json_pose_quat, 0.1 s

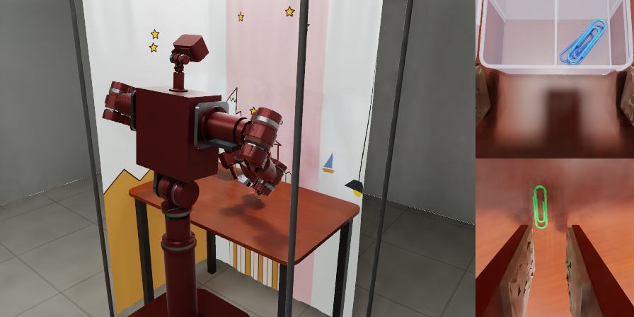R 427 -61 36, 27 -13 -95, 44 90 0, 15. L 559 161 21, -2 -53 -85, -100 9 -3, 64. Camera -1024 -1142 861, 72 60 -34, 64 -77 0
{"right": {"position": [0.427, -0.061, 0.036], "rotation": [0.149, 0.221, 0.963, -0.033], "gripper": 0.015}, "left": {"position": [0.559, 0.161, 0.021], "rotation": [0.193, 0.646, -0.712, 0.197], "gripper": 0.064}}

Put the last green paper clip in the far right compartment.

{"right": {"position": [0.424, -0.065, 0.035], "rotation": [0.145, 0.238, 0.960, -0.040]}, "left": {"rotation": [0.194, 0.646, -0.712, 0.197], "gripper": 0.051}}
